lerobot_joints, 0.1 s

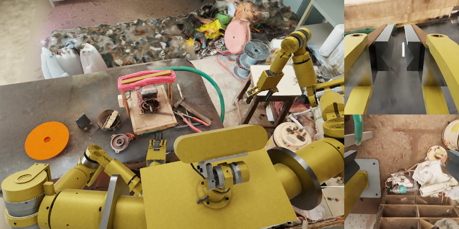R joints -48 42 87 -100 57 135 27, 434 -455 134, 2 1 -100, 2 -100 -1, 91. L joints 40 91 32 -104 5 112 -122, 384 78 37, 84 -17 -52, -20 -98 1, 11. Camera -148 111 1075, 53 -10 -84, -19 -98 0
{"right_j1.pos": -47.9, "right_j2.pos": 41.5, "right_j3.pos": 86.8, "right_j4.pos": -100.1, "right_j5.pos": 56.6, "right_j6.pos": 135.1, "right_j7.pos": 27.2, "right_grip.pos": 100, "left_j1.pos": 40.1, "left_j2.pos": 90.7, "left_j3.pos": 32.0, "left_j4.pos": -103.7, "left_j5.pos": 5.4, "left_j6.pos": 112.0, "left_j7.pos": -121.7, "left_grip.pos": 13}

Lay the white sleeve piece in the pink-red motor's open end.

{"right_j1.pos": -47.9, "right_j2.pos": 41.5, "right_j3.pos": 86.8, "right_j4.pos": -100.1, "right_j5.pos": 56.6, "right_j6.pos": 135.1, "right_j7.pos": 27.2, "right_grip.pos": 100, "left_j1.pos": 41.6, "left_j2.pos": 90.4, "left_j3.pos": 31.2, "left_j4.pos": -102.5, "left_j5.pos": 7.3, "left_j6.pos": 111.5, "left_j7.pos": -120.6, "left_grip.pos": 13}
